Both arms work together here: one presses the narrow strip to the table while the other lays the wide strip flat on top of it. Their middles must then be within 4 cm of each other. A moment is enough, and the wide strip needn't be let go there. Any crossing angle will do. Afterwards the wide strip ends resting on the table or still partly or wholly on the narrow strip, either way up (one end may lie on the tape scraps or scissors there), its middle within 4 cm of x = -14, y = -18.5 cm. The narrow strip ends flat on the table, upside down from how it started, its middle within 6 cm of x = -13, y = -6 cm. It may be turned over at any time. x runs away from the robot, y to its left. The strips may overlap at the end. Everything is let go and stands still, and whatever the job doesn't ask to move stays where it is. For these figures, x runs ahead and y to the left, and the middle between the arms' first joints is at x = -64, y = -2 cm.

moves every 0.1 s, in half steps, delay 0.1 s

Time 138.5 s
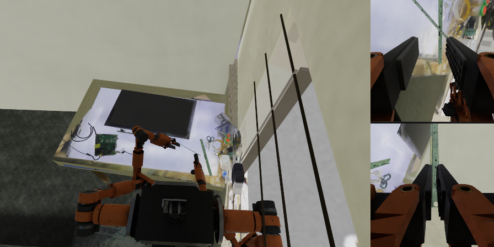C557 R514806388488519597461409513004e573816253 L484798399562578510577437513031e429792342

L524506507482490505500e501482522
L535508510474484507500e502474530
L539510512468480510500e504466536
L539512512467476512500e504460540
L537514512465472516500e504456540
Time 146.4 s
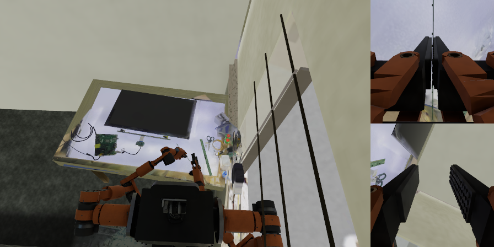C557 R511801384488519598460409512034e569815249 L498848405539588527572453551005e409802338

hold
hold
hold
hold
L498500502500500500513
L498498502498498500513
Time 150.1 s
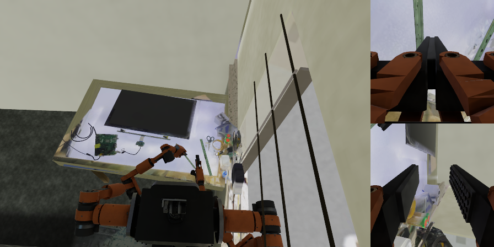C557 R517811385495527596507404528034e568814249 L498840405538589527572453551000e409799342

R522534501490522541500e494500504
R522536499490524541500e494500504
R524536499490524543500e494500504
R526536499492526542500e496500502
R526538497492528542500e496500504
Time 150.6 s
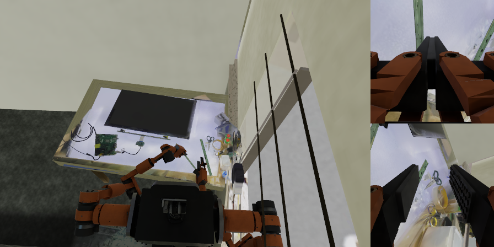C557 R523820385504536593550419529034e566814250 L498840405538589527572453551000e409799342

R524536497492528542500e496500504
R524536495494528542500e496500502
R526534495496528540500e498500500
R526534493496528538500e496500502
R524532493496530536500e496500502
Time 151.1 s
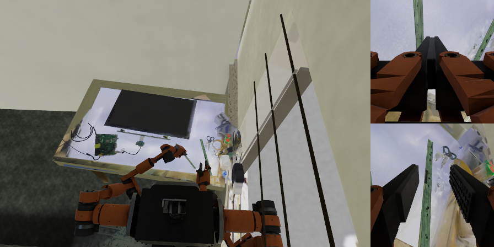C557 R530830384512544589584448515034e565815251 L498840405538589527572453551000e409799342

R522530493498528536500e496500504
R522528493500528534500e498500502
R522528491500526530500e496500502
R520524493499524528500e496500502
R518522493499524526500e496500502
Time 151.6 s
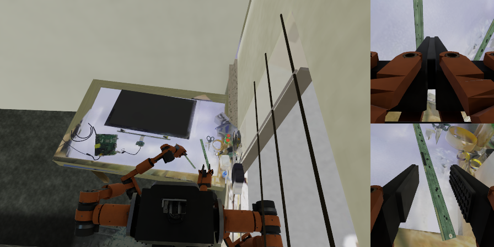C557 R535837382519550584597478492034e564815252 L498840405538589527572453551000e409799342

R516520493499522524500e496500502
R514516493501518520500e498500500
R512514493501516516500e500500500
R510512496501512512500e500500502
R506508498501508510500e500500500
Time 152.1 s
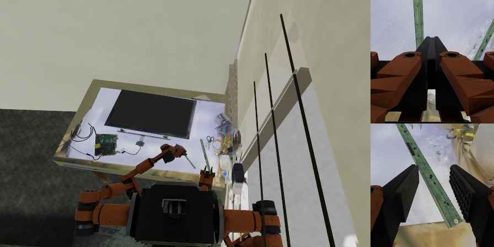C557 R539842380524554581597496474034e564815252 L498840405538589527572453551000e409799342

R504504498500506506500e500500500
Re500500500
hold
hold
hold
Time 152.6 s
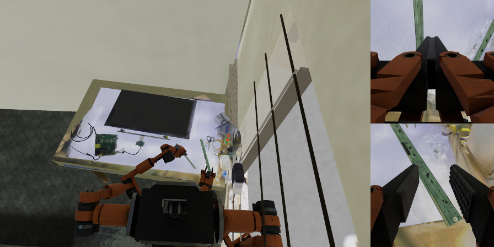C557 R540843380525555580596500470034e564815252 L498840405538589527572453551000e409799342

hold
R500506500
R500510500498500500500
R500508500
R500508500496500500500
R500508500
R500506500
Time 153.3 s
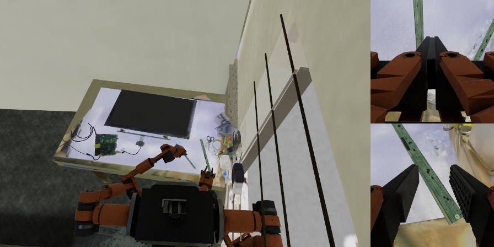C557 R540845380525557579596499471034e564815253 L498840405538589527572453551000e409799342

R500506500
R500506500498500502500
R500506500
R502504500
R500504500498502500500
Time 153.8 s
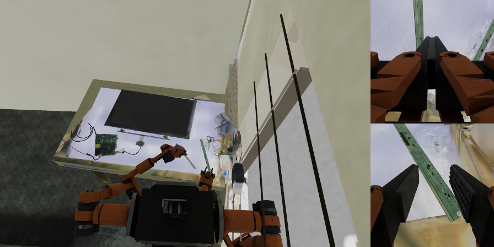C557 R540846379524558578596500470034e563815253 L498840405538589527572453551000e409799342

R500504500
R500506500e506504508
R500506500e508504508
R500504500498500500500
R500504500
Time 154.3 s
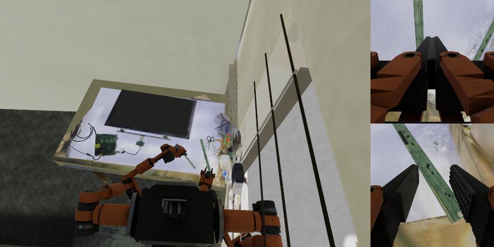C557 R540847380525559577595500469034e564815254 L498840405538589527572453551000e409799342

R500504500
hold
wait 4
R490502499498492500491
R482502497498486500491
R486504497498490502493
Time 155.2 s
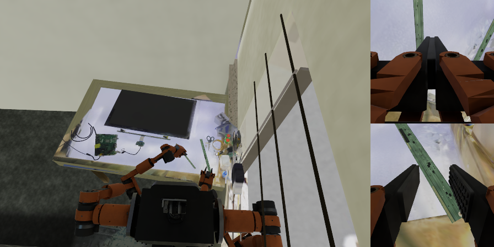C557 R539848380522559577596500472029e565815255 L498840405538589527572453551000e409799342

R488504499498492502500
R484502497500490500500
R484504497500490500500
R484504497498490500500
R484504497498490502500
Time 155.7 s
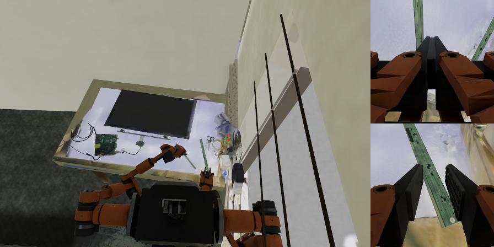C557 R537847380516559579598499480024e569816255 L498840405538589527572453551000e409799342

R484504497498490502500
R488502497498492500500
R490502497500494500500
R490504497500494500500
R490504497498494500500
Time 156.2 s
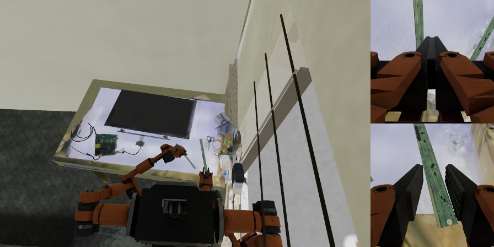C557 R534847380510559580599500487024e573816255 L498840405538589527572453551000e409799342

R490504497498494500500
R490504497498494502500
R492502498e500498492
R492504498500496500500e496498490
R492504496
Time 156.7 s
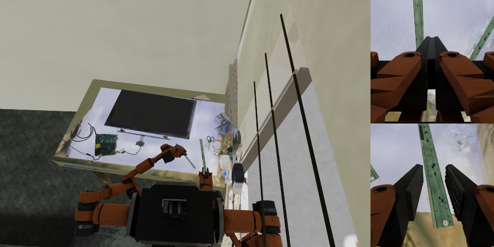C557 R532847380507560580600500492024e574816255 L498840405538589527572453551000e409799342

R492502496498496500500
R492504496498494500500
R494504496
R494504496500496502500
R492504496498496502500
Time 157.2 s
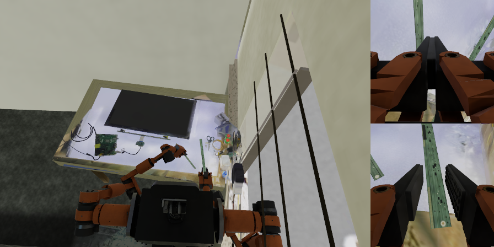C557 R531847380504559580600500495024e575816255 L498840405538589527572453551000e409799342

R490504497498496500500
R492502498500496500500
R492502496500494500500
R494504496
R496504498e492498492
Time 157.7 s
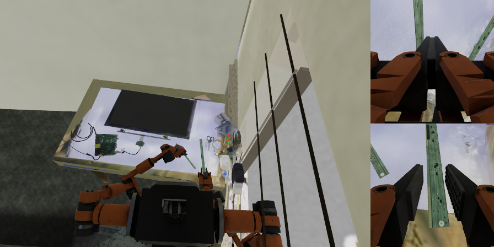C557 R530847380501559581600500498024e577816255 L498840405538589527572453551000e409799342

R498504498e488498493
R496504496
R496504496
R498504498
R498502498
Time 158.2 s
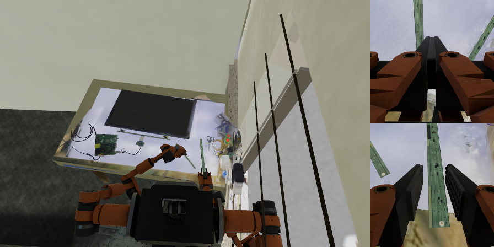C557 R530847380501559581600500499024e576816254 L498840405538589527572453551000e409799342

R498504496
R498504498
R496504498
R496502496
R498504498
R498504498
R498502498
R500502498494494500500
R500502498490486501500
R500502498494492502495
R502502500498498502495
R502502500500500500495
R500502498500500500495
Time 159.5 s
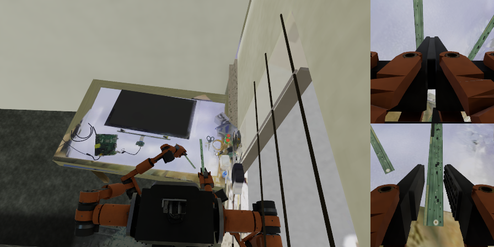C557 R529847379496562578600500505021e579817256 L498840405538589527572453551000e409799342

R498500498498500500495
R498500500498500500495
R500502500500500500495
R500502498500500500495
R500502498500500500507
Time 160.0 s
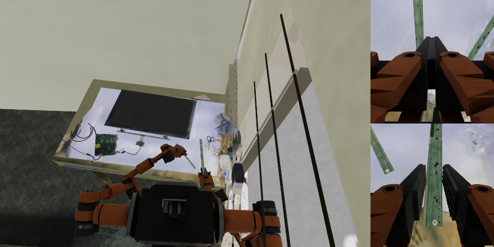C557 R529847379496563578600500505018e579817257 L498840405538589527572453551000e409799342

hold
hold
hold
R500490500
R502480502500502500500
R502474504504502500500
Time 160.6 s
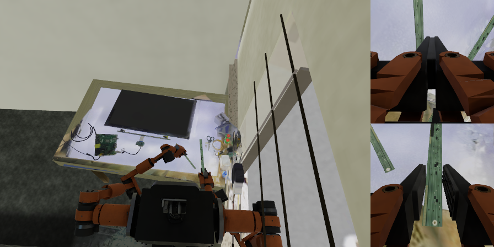C557 R529847379496563577600500505018e579817257 L498840405538589527572453551000e409799342

R500470502508500502500
R500478502508500500500
R502490502
R500496502
hold
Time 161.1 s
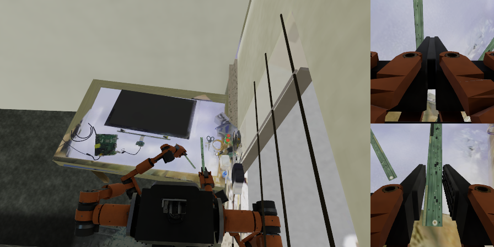C557 R529843379497561580600500504018e579817256 L498840405538589527572453551000e409799343

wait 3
L500502502e500498502
L501510510498502504500e507490512
L499518522497502510500e519476525
L498522532493502514500e530464537
L496522538491502518500e536452544
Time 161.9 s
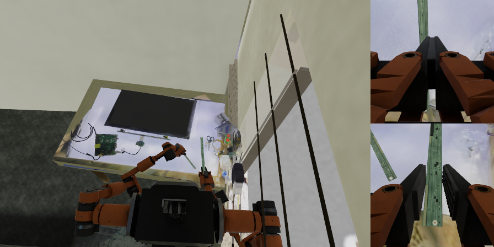C557 R530843379497560580600500504018e579817256 L497844408532591525575459552000e411796346

L492520542489502521500e543442550
L488516541487502521500e545434550
L484510537487500521500e544428548
L480504531487500521500e546426544
L475498525485500519500e544424538
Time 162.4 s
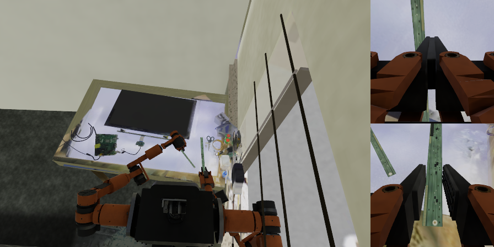C557 R530843379497560580600500504018e579817256 L493848418515598514581480555000e422780358

L475494517485498517500e542426532
L477488511487496515500e537434524
L480486507491496512500e531444518
L484490503492498508500e521458513
L490494503496500504500e512476507
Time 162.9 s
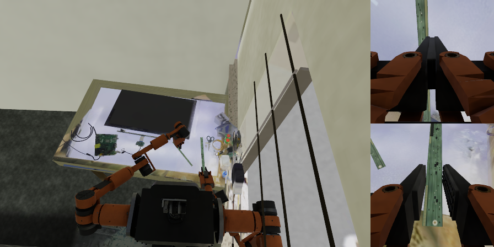C557 R530843379497560580600500504018e579817256 L486847421501600501581498558000e431764365

L496496502e504490502
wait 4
L498502500
L498504498
L498506498
L498506498e492492508
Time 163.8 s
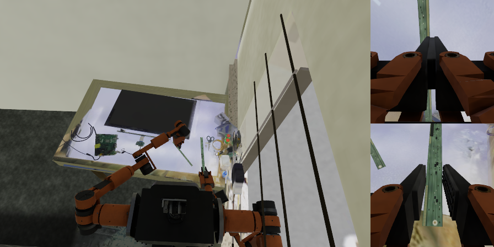C557 R530843379497560580600500504018e579817256 L486846421500600501582499558000e432762365

L498504498e492490508
L496504500
L498504500
L498506498
L496506498
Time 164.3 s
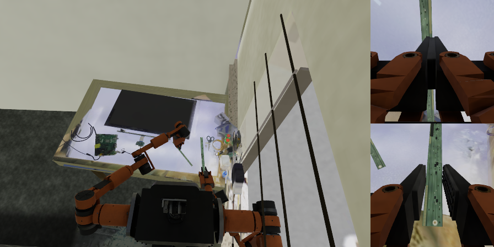C557 R530843379497560580600500504018e579817256 L486848420500600500582500557000e431762366

L496504498
L498504500e500494502
L498506500e502494502
L498504498
L498504498
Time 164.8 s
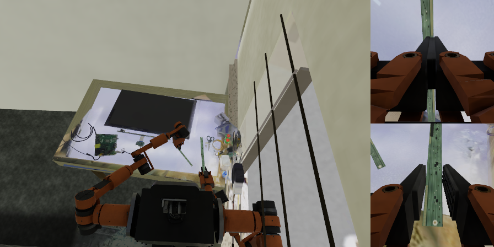C557 R530843379497560580600500504018e579817256 L486849420500600501582500557000e430762366

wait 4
L506498498
L512498493
L514498493
L508500496
L508500494
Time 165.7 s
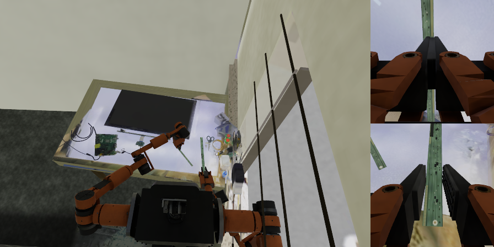C557 R530843379497560580600500504018e579817256 L486849420500600501582500558000e430762366

L510500494
L510500496e514492497
L510500496
L508500496
L508500496
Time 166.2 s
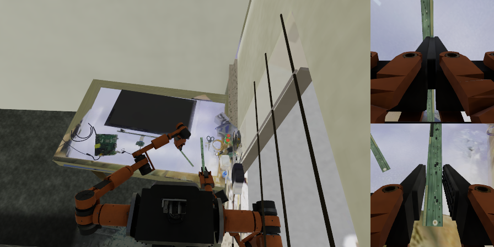C557 R530843379497560580600500504018e579817256 L488849419500600501582500558000e432762366

L506500498
L506500498
L506500498
L504500498
L504500498
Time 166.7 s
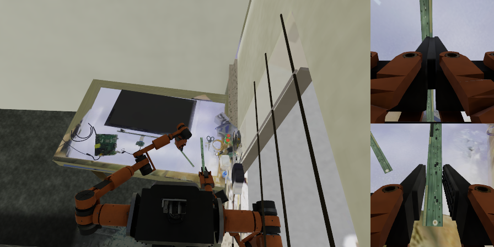C557 R530843379497560580600500504018e579817256 L490849418500600501582500558000e433761365

L504500498
L506500498
L506500498
L504500498
L504500496
